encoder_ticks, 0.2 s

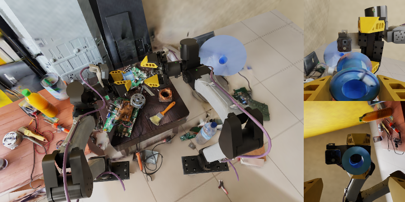R joints 14 86 69 -5 -76 80, 309 16 319, -2 100 -9, -21 -10 -97, 77. L joints 4 70 36 51 71 -30, 298 93 308, 38 -92 9, -90 -34 26, 48. Camera -97 14 843, 47 -2 -88, -8 -100 -2
2213,3028,2836,1987,1185,2962,77,2091,2843,2453,2624,2856,1702,48

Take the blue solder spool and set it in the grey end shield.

2213,3028,2836,1987,1185,2962,78,2090,2837,2453,2636,2851,1702,6
